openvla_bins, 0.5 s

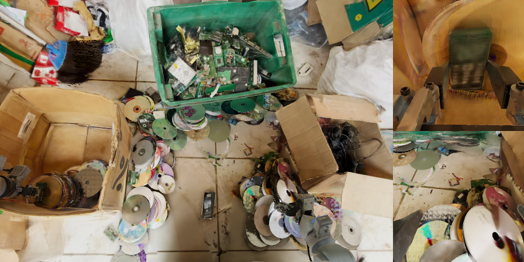R 330 214 969, -18 -51 84, 98 -15 12, 101. L -570 224 939, 8 32 95, 99 8 -11, 40. Camera 1158, 9 -37 -92

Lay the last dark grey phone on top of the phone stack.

128 128 128 128 128 128 255 139 112 94 129 129 131 0
